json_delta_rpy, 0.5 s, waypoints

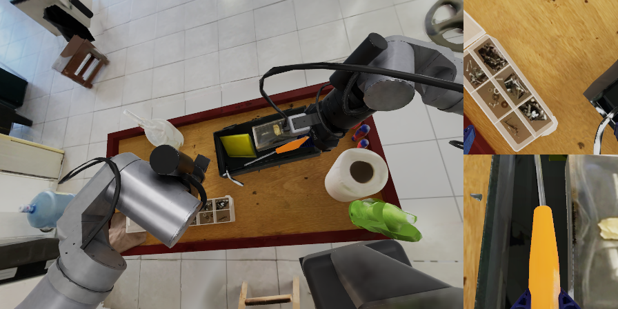R 399 71 80, 1 59 -81, 100 -2 0, 21. L 339 366 196, 25 24 -94, 71 -71 1, 102. Camera 208 138 703, 33 20 -92, -25 -92 -29

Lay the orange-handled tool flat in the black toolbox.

{"right": {"position": {"x": -2.2, "y": 0.0, "z": -7.9}, "rotation": {"roll": -0.2, "pitch": 0.1, "yaw": 0.2}, "grip": 0.34}, "left": {"grip": 1.00}}
